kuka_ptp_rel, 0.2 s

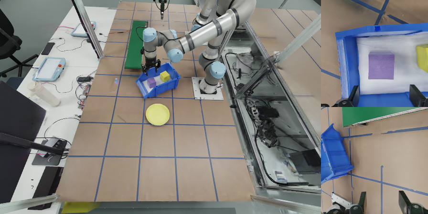R joints 69 -102 115 -87 -53 -28, 416 -216 290, 1 65 -76, 0 -76 -65, 50. L joints -73 -93 -111 -66 90 82, 495 378 189, -1 -1 -100, -90 -43 1, 74. Camera 455 1073 917, -4 -48 -88, -100 0 4

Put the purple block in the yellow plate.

R: GRIP(49.9)
L: PTP_REL {A1 0.07, A2 -0.04, A3 0.08, A4 -0.20, A5 0.00, A6 -0.12}
L: GRIP(74.0)
